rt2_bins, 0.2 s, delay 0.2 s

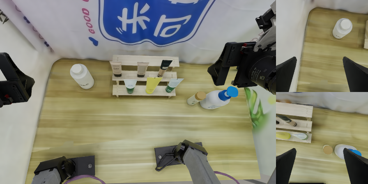R 244 -306 325, 77 0 -63, 1 -100 1, 87. L 247 252 328, 79 2 -62, 2 -100 -1, 85. Camera 85 -20 663, 31 -9 -95, -11 -99 6

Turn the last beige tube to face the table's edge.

0 128 128 128 128 128 128 0 128 128 128 128 128 128 4
